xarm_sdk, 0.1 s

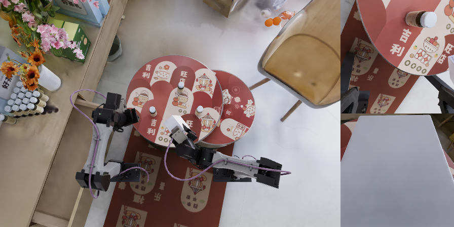R 200 -10 181, 79 36 -50, 58 -72 38, 55. L 234 231 227, 12 -30 -95, 28 -91 32, 82. Camera 6 31 1262, 25 0 -97, 0 -100 0
right.set_servo_cartesian([200.4, -10.2, 181.4, 142.8, -51.2, 69.0])
right.set_gripper_position(517)
left.set_servo_cartesian([234.0, 231.0, 227.1, 161.4, -1.5, 17.7])
left.set_gripper_position(782)

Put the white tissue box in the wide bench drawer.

right.set_servo_cartesian([200.4, -10.1, 181.7, 142.9, -51.3, 68.9])
right.set_gripper_position(139)
left.set_servo_cartesian([236.9, 191.2, 242.3, 155.3, 6.1, 22.5])
left.set_gripper_position(793)
